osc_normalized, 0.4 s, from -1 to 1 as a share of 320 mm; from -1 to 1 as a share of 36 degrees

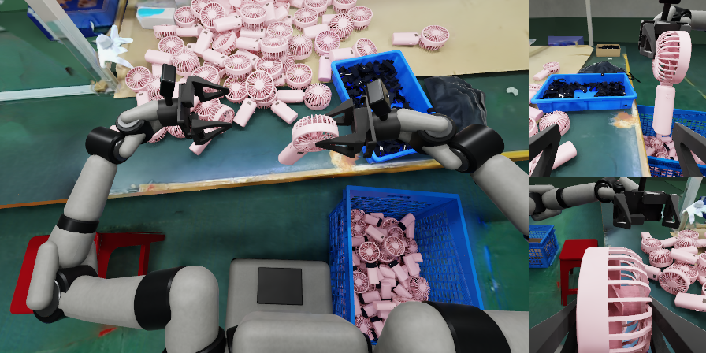R 385 -49 269, -1 98 -22, 100 2 4, 47. L 454 148 254, 13 -99 -1, -99 -13 1, 89. Camera 124 47 678, 38 2 -93, 3 -100 -2

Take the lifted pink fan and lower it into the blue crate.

[-0.080, -0.089, -0.060, -0.140, -0.126, -0.006, 0.92, 0.028, -0.015, 0.010, -0.177, -0.073, 0.032, -1.00]
